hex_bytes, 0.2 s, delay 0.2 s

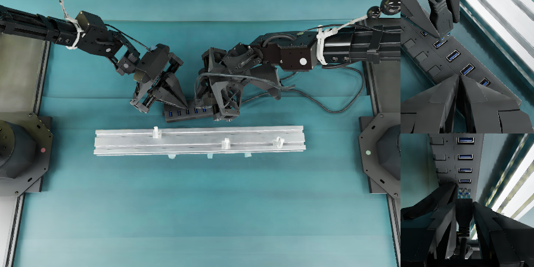R -3 600 246, -50 86 -9, 16 -2 -99, 15. L -51 645 257, 70 56 -44, -55 2 -84, 0. Camera 678, -1 96 27, 100 1 0

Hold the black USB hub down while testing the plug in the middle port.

8878087E7800800800FFF88F7DB7BF800800800FFF
